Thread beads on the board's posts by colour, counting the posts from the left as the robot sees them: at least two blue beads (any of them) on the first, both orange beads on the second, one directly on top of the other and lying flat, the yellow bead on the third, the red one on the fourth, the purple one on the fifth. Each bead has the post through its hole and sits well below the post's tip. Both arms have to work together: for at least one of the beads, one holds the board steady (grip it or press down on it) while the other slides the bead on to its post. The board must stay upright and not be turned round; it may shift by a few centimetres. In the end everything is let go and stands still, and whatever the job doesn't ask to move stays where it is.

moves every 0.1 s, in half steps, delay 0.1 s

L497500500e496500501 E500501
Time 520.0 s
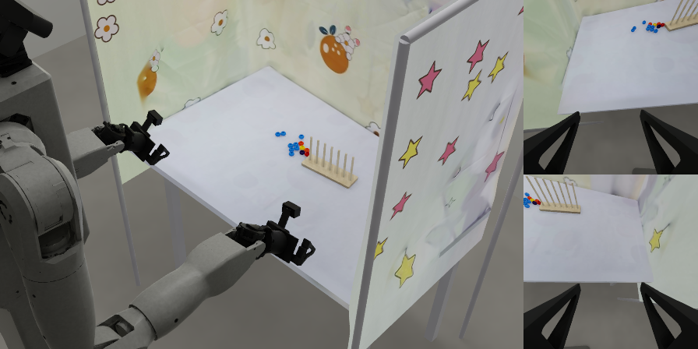C544 R528851555561562549571485431089e416819454 L425856656548565559567516428089e323819546 E500547

R503498503 L492500503e487498504
R503498503 L480502500499500496500e470496510
L469504500e452494512
L456508499497498497500e438490518
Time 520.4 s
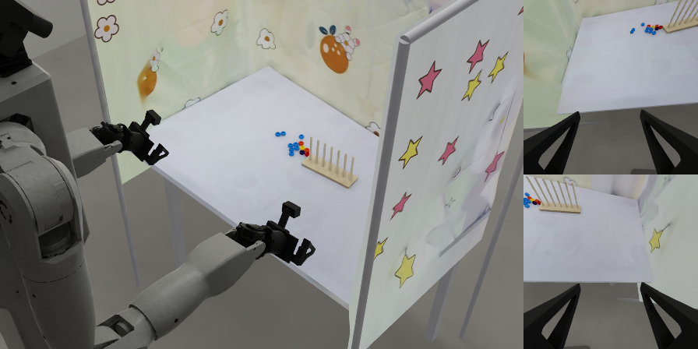C544 R528851555561562549571485431089e416819454 L424855655549564559567515428089e319818547 E500547

L455508495496498496500e430486521
L453504491496500493500e423482522
L449506489496500496500e420478522
L446508487494500497500e421474524
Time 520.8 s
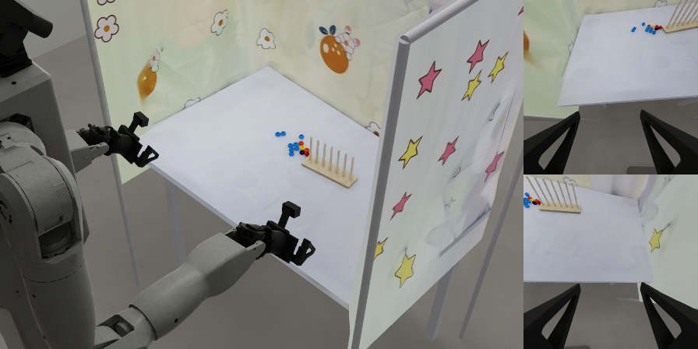C544 R528851555561562549571485431089e416819454 L416856653552564557568509428089e306816551 E500547

L450508485493500499500e424472524
L455506484491498497500e431472522
L460506486493498499500e439472522
L466506486494500497500e449476518
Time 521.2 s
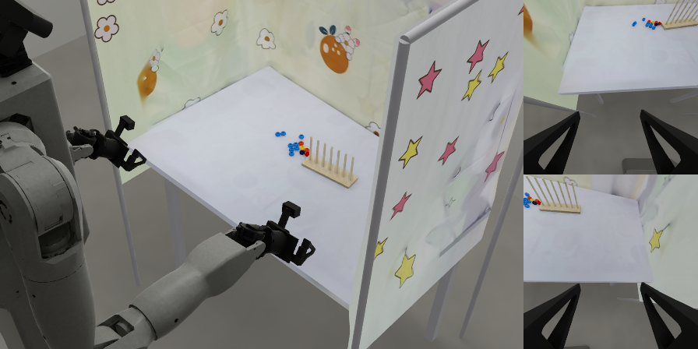C544 R528851555561562549571485431089e416819454 L407857648553566554569503428089e292811555 E500547

L473506490496500499500e463480515
L482504496e477488509
L493502502e494496506
L500498506
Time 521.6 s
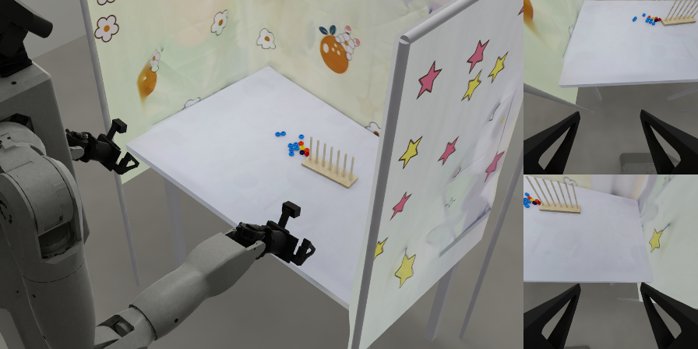C544 R528851555561562549571485431089e416819454 L403858646553567552569501428089e285807557 E500547

L502498507
L500498506
L500498506
L500498506
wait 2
R478504517500492503460 L499502501499500501461
R452506537500484503460 L500500500500500500461
R454506536500486503460 L500500500500500500475
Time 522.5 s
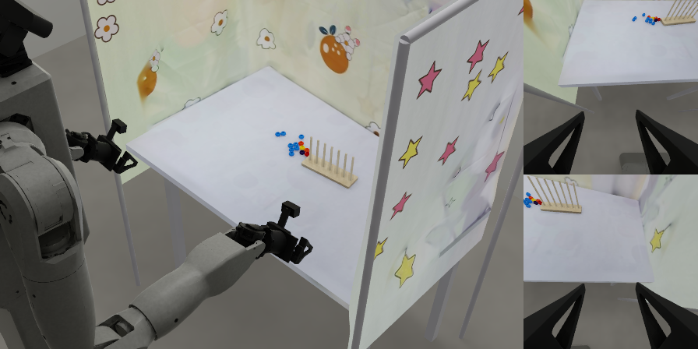C544 R526851557560562551572486433065e416819454 L403858646553567552569501428065e285807557 E500547

R452504535500486503471
R450506537500484503487
R444508540500482503500
R438510543500480506500
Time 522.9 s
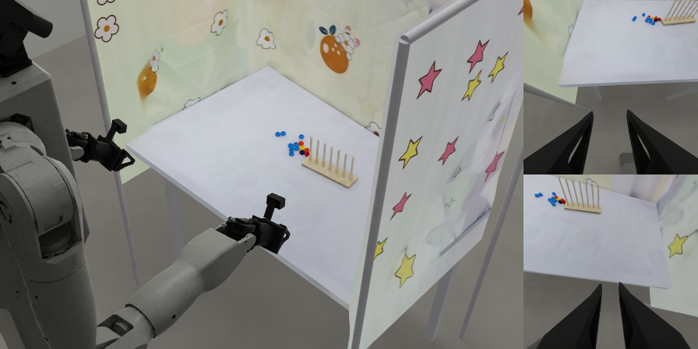C544 R516852565552563557580488441025e416819453 L403858646553567552569501428049e285807557 E500547

R441508543499482504500
R447506540500482503500
R444506543500482503500
R443508542500482503500
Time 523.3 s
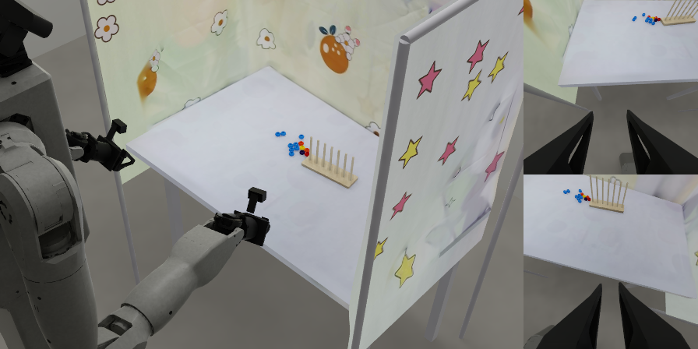C544 R503855574542565563587491452025e416819452 L403858646553567552569501428049e285807557 E500547

R447506543500482503500
R447508543500482503500
R448506545500482503500
R448506545500482503500
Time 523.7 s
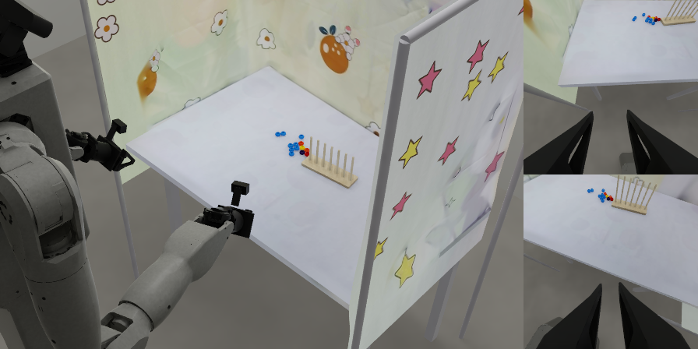C544 R491857583532566568593493463025e417819453 L403858646553567552569501428049e285807557 E500547

R445506545500482503500 Le496496510
R445506545500482503500 Le496496510
R445506545500482503500
R447506546500482503500
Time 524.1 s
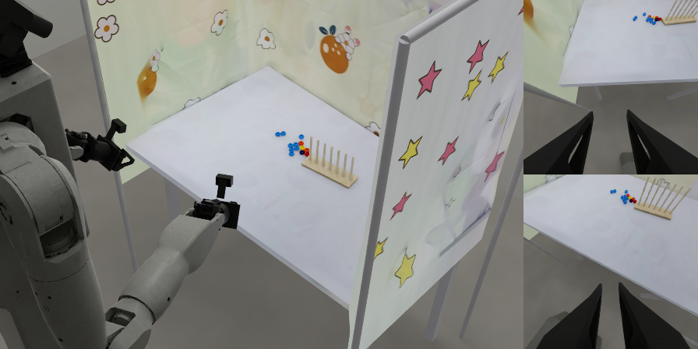C544 R479858591521567571597496476025e419819456 L403858646553567552569501428049e284806558 E500547

R451504545501482504500
R457504539501484504500
R471502530501490501500
R473502524500492500500
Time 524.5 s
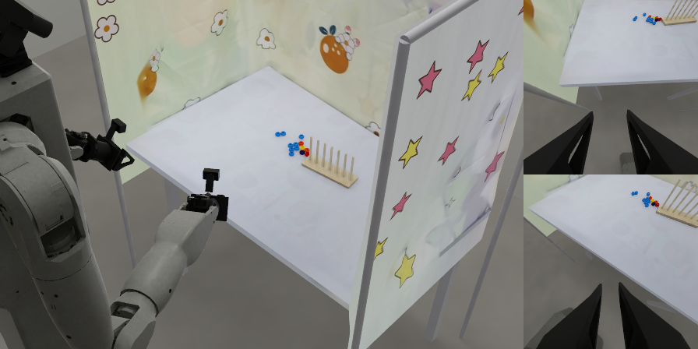C544 R469860599511567573599499487025e421819459 L403858646553567552569501428049e284806558 E500547

R475502523500492500500
R475500520501492501500
R483500517501494501500
R487500513
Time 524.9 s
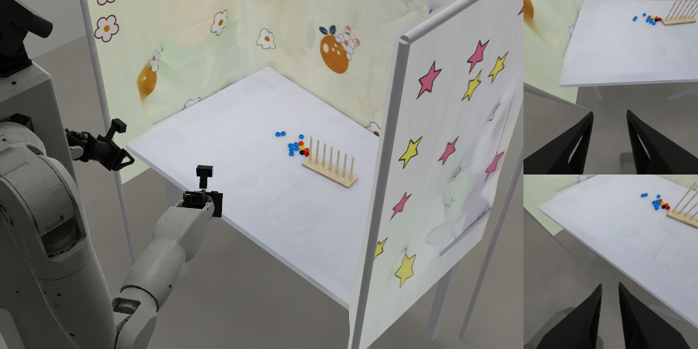C544 R465861602507567574600499492025e421819461 L403858646553567552569501428049e284806558 E500547

R487500513500496500500
R485500513500494500500
R485500513
R492498511501496501500
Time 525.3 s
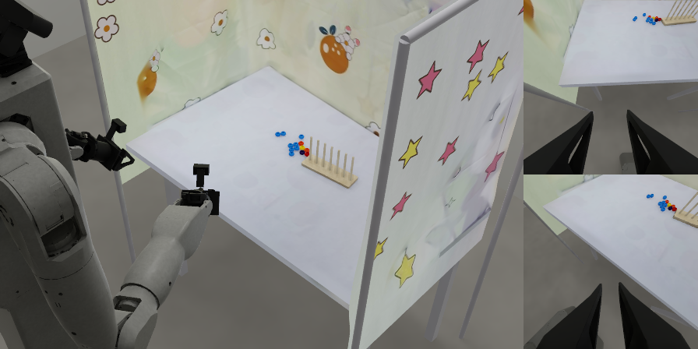C544 R462861604504567574600500495025e422819463 L403858646553567552569501428049e284806558 E500547

R494498509
R496498504
hold
hold
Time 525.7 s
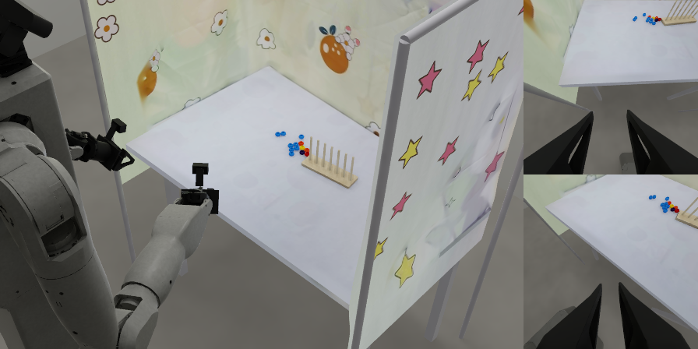C544 R461861605503567574600500496025e422819464 L403858646553567552569501428049e285806558 E500547

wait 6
B505499499
B510498498
B515498497
B518497496
B520496495
B520495495
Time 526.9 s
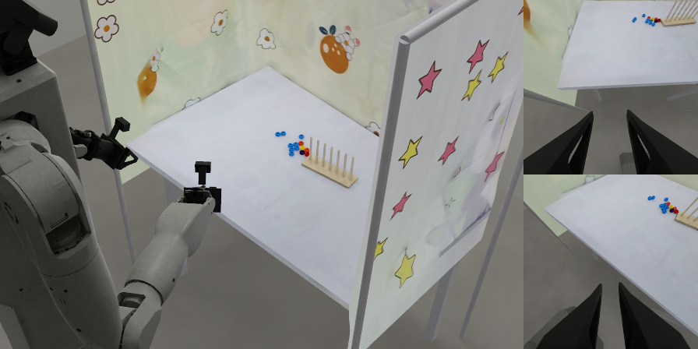C544 R464861607503567574600500496025e424819465 L406858648554567551569501427049e287806560 E500547

B520495495
B520495495
B520495495
B520495495
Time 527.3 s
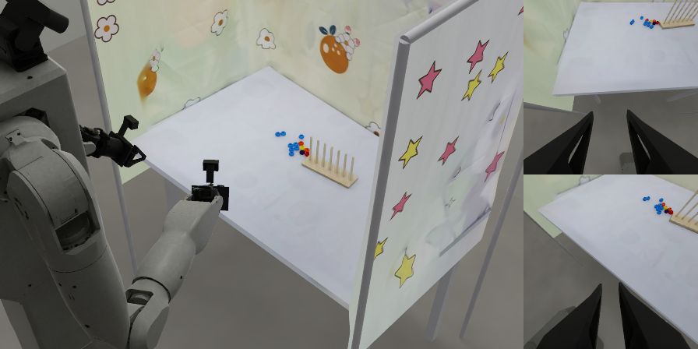C544 R469861609504567574600500494025e428819467 L412858650554567551568501427049e292806564 E500547

B520495495
B519495495
B519495495
B519495495
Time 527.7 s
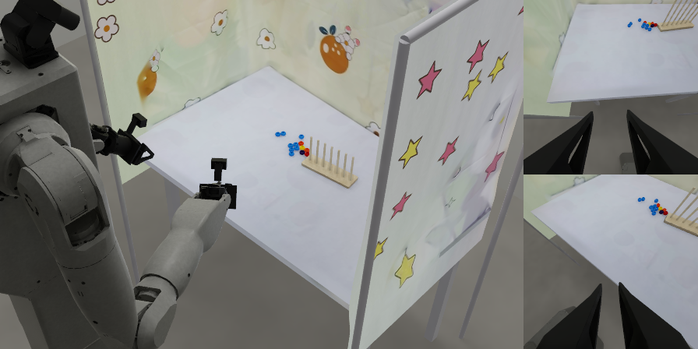C544 R474861610505567574600500493025e432819469 L417858652555567550567501426049e297806567 E500547

B520495495
B520495495
B520495495
B520495495
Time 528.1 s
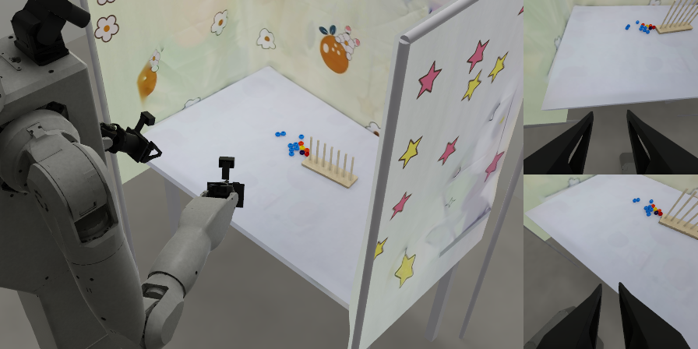C544 R480861612506567574600500492025e435819471 L423858654555567550566501425049e301806571 E500547

B520495495
B520496495
B520496495
B520496495
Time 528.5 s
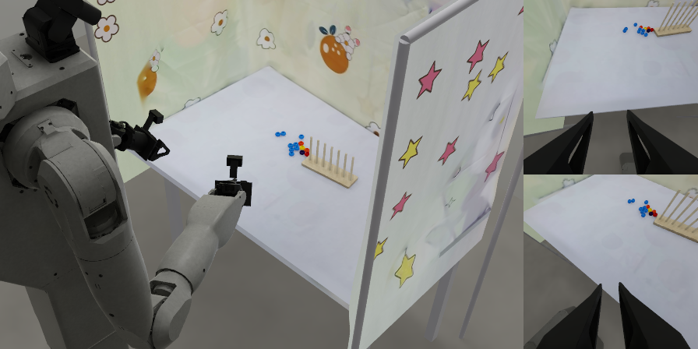C544 R485861613506567574600500491025e439819473 L429858656556567549566501424049e306806574 E500547

B520495495
B520495495
B520495495
B519495496
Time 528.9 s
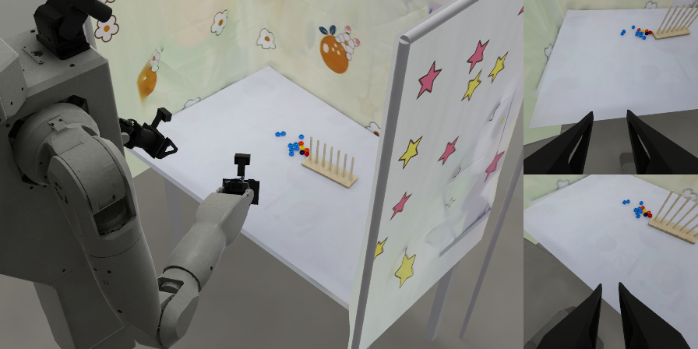C544 R490861615507567574599500490025e443819475 L435858659556567548565501424049e311806578 E500547

B519495496
B519495495
B520495495
B520495495
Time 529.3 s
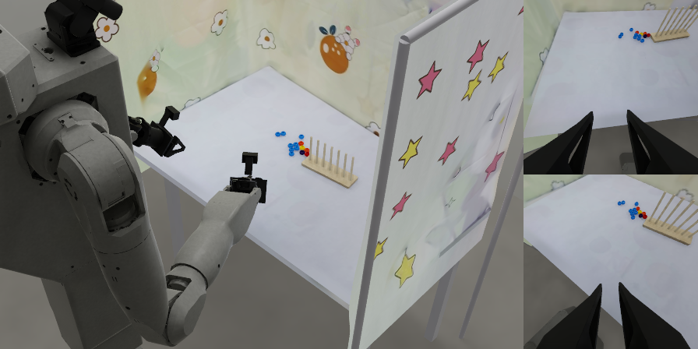C544 R496861616508567574599500489025e447819477 L440858660557567548564501423049e316806581 E500547

B520495495
B520495495
B520495495
B520495495
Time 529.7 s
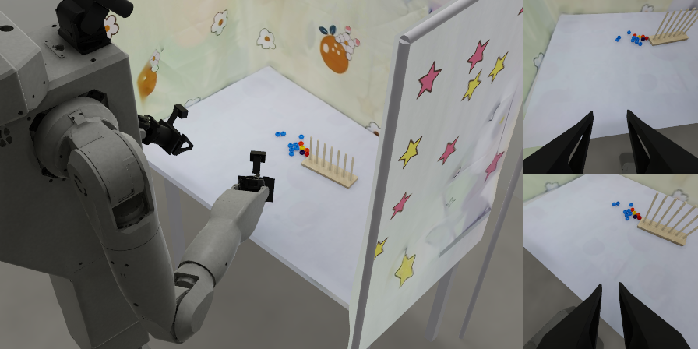C544 R501861617509567574599500488025e451819479 L446858662557567547563501422049e321806584 E500547

B520495495
B520495495
B520496495
B520496495
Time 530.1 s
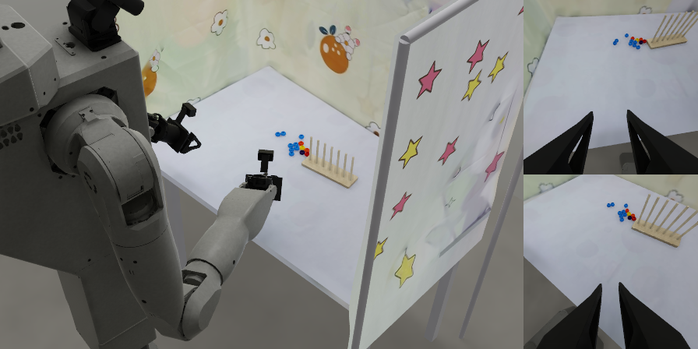C544 R507861619510567574599500487025e455819481 L452858664558567546562501422049e326806588 E500547

B520496495
B520495495
B520495495
B520495495
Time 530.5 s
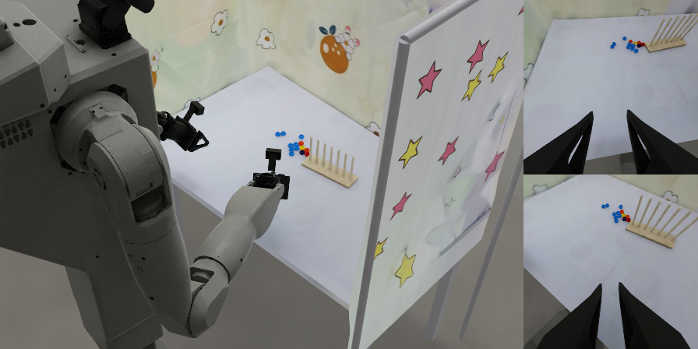C544 R512861620510567574599500486025e459819483 L458858666558567546561501421049e331806591 E500547

B520495495
B519495495
B519495495
B519495495
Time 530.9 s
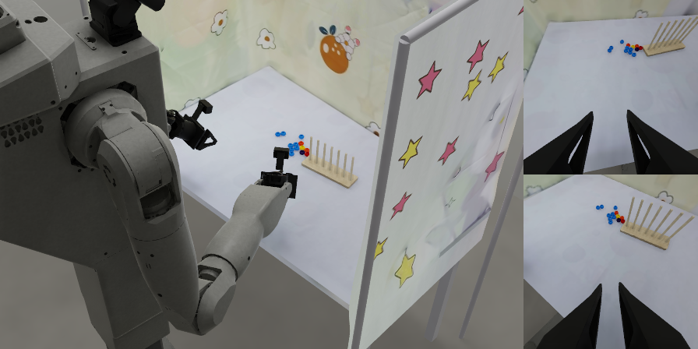C544 R517861621511567574599500485025e463819484 L464858668559567545560501420049e336806594 E500547

B520495495
B520495496
B520495495
B520495495
